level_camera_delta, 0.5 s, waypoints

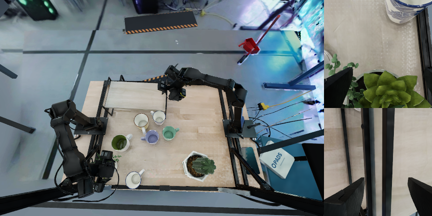R 31 752 434, -47 88 2, -88 -47 6, 47. L -273 808 -11, 36 93 -3, -14 2 -99, 80. Camera 932, 0 91 41, 100 0 0

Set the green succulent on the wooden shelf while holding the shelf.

R497506501499500500453 L503507499500500500443
